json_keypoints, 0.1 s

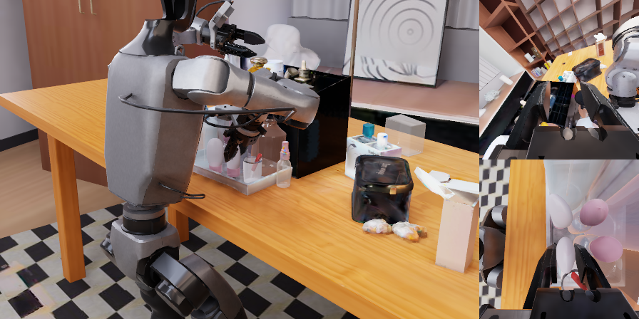R 204 35 66, -6 48 -87, 99 10 -1, 26. L 288 51 311, 49 -85 -18, -81 -37 -45, 45. Camera -593 -972 530, 59 73 -35, 78 -63 1
{"right": {"points": [211.5, -23.2, 170.5, 181.7, 32.5, 65.9, 227.3, 37.1, 65.4]}, "left": {"points": [229.2, 153.5, 332.6, 261.9, 39.2, 296.2, 314.5, 63.4, 325.2]}}

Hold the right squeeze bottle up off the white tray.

{"right": {"points": [212.6, -22.6, 179.6, 188.8, 33.8, 75.2, 221.1, 37.1, 74.7]}, "left": {"points": [229.2, 153.5, 332.6, 262.3, 39.4, 296.4, 314.1, 63.2, 325.0]}}
